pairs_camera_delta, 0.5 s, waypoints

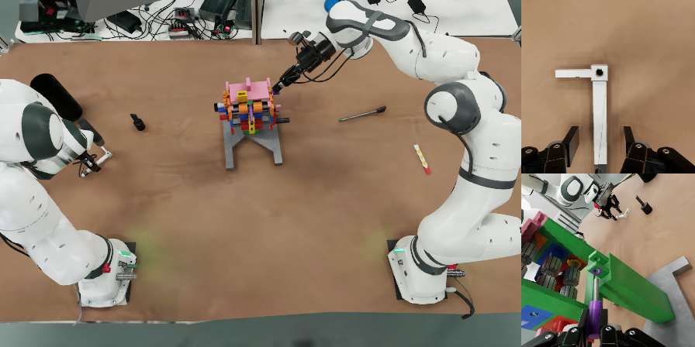R 55 -290 1130, -75 63 19, -8 -36 93, 15. L -641 -35 1270, 5 39 92, 72 63 -30, 47. Camera 1172, 0 -39 -92

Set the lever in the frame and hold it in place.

R: position x=+0 y=+0 z=+0 rotation rx=+0.1 ry=+0.0 rz=+0.0 grip=-15 | L: position x=+1 y=-1 z=+3 rotation rx=-0.1 ry=+0.5 rz=-0.2 grip=+1
